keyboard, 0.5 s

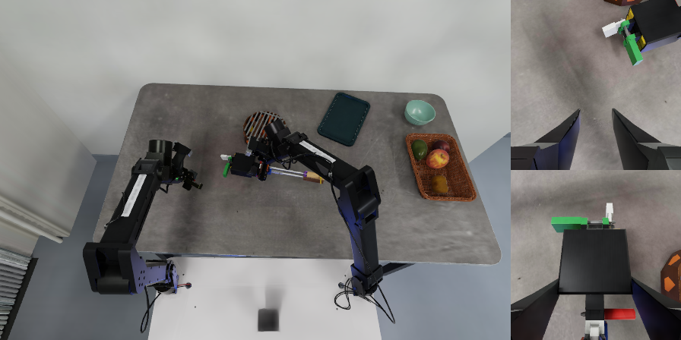R 4 881 517, -57 81 10, 22 3 98, 76. L -202 832 445, 26 87 43, 86 -1 -52, 32. Camera 979, 2 87 49, 100 -2 0

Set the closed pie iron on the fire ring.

R> d15 r9 w55 i1 e10 x41
